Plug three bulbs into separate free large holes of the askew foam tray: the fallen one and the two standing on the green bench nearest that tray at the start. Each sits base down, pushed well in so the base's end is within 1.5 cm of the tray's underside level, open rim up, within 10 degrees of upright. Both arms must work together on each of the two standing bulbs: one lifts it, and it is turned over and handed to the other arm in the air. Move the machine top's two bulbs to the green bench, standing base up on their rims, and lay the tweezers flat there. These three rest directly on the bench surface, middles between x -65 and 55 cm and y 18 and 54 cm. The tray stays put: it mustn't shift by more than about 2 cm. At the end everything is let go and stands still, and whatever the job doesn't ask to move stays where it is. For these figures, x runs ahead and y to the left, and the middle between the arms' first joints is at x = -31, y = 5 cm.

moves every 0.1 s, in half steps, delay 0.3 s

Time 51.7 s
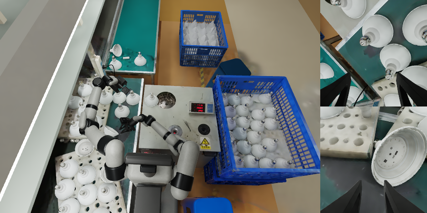C559 R433803375422546458455507589029e536764333 L437766445522594526435533432060e410719346

R498498502
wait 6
R484508493500502500500
R467516482498506500500
R455520472498506500500
R454526466498504498500
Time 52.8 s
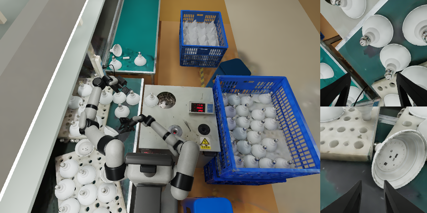C559 R432802375421544458456506590029e535765333 L437766445522594526435533432060e410719346

R463526476
R467520482
R481512489500500500471
R494506492500500500471
